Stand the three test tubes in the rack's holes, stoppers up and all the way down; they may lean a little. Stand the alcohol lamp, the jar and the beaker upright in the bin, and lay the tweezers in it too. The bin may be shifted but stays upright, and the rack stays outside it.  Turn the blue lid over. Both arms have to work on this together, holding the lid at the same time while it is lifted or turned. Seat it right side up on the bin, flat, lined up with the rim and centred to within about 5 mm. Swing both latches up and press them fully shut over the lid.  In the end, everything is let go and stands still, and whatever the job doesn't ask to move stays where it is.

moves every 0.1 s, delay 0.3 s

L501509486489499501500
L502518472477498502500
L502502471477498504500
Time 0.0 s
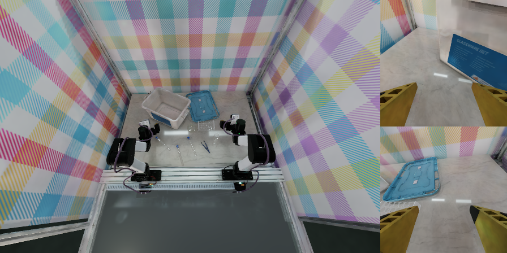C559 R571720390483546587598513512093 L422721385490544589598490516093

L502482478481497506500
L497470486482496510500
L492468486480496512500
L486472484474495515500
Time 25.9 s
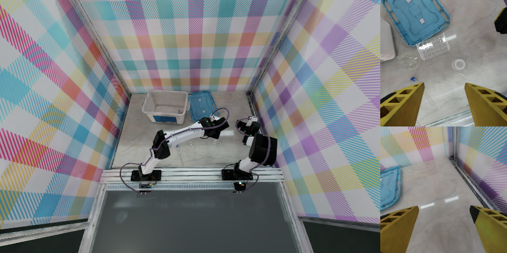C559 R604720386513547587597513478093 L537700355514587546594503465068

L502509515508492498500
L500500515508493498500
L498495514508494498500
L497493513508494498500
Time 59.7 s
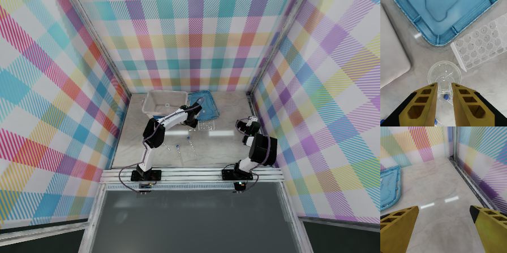C559 R604720386513547587597513478093 L504721383511597522590500456022

hold
hold
hold
L494490493497500502500
L489482487495500505500
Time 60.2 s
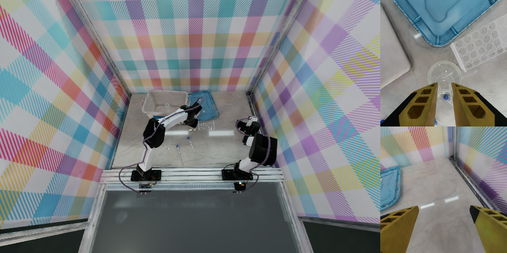C559 R604720386513547587597513478093 L505721383511597522590500456022

L488464487496499504500
L488451488498499502500
L485437486500499500500
L482427483501499498500
L478413478504499496500
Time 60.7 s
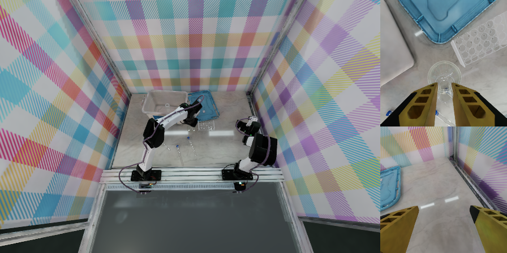C559 R604720386513547587597513478093 L503714382508598519590501456022

L474399473507499493500
L469394474511498491500
L465397476512498490500
L462416484511498491500
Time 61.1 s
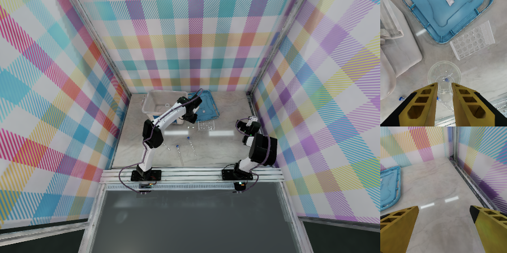C559 R604720386513547587597513478093 L501699380509598520590501456022

L459434493510497493500
L458453505509496495500
L460461514510496496500
L457468528511496496500
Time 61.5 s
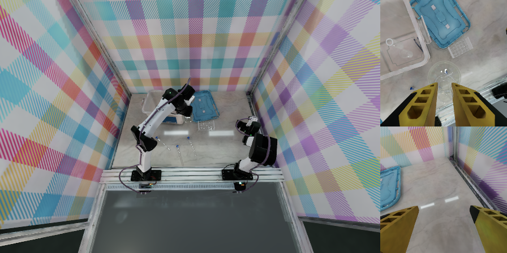C559 R604720386513547587597513478093 L493669376519592533590496458022

L453472539512495497500
L444483550511494499500
L440494559510493500500
L442513563507494503500
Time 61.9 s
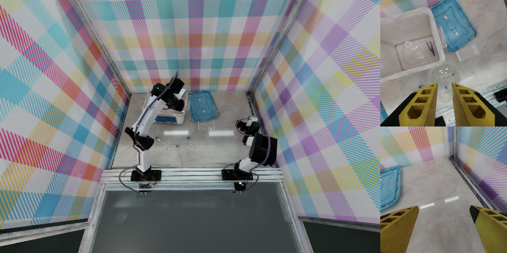C559 R604720386513547587597513478093 L479664385517591539593498464022

L446525565505495504500
L454535559502498504500
L459540554500500503500
L463546547498500501500
